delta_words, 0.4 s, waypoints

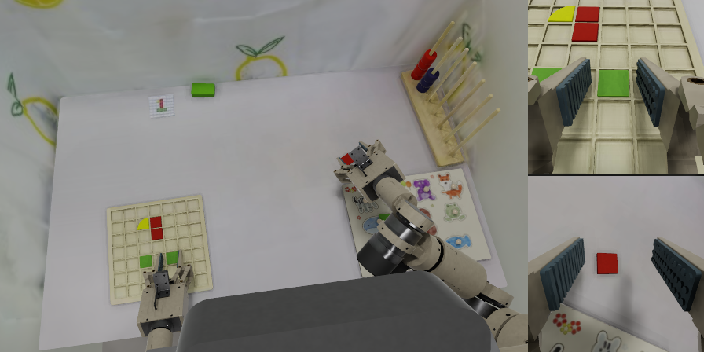R 199 837 333, -11 77 63, 79 -32 52, 52. L -204 881 106, -12 66 74, 99 0 16, 36. Camera 904, 0 95 32, 100 0 0

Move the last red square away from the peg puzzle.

R right 1 down 16 away 14 tipnear 17 tipleft 4 open 1 L open 1
